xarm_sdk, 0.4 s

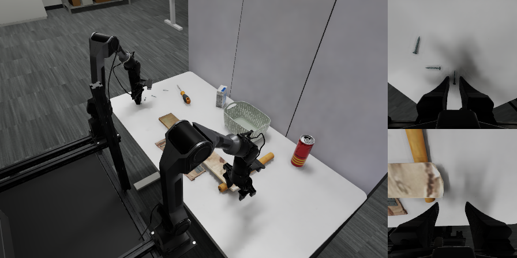R 259 -307 72, -1 1 -100, -1 -100 -1, 56. L 243 466 18, 1 1 -100, -61 -79 -1, 21. Camera -171 -643 840, 43 61 -67, 82 -58 1
right.set_servo_cartesian([259.0, -306.5, 72.3, -179.7, 0.4, -0.7])
right.set_gripper_position(477)
left.set_servo_cartesian([243.0, 466.5, 17.5, -179.3, 0.1, -37.8])
left.set_gripper_position(175)

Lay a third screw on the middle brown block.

right.set_servo_cartesian([259.2, -306.6, 72.5, -179.7, 0.4, -0.7])
right.set_gripper_position(473)
left.set_servo_cartesian([241.9, 464.1, 6.3, -180.1, 0.4, -37.6])
left.set_gripper_position(154)
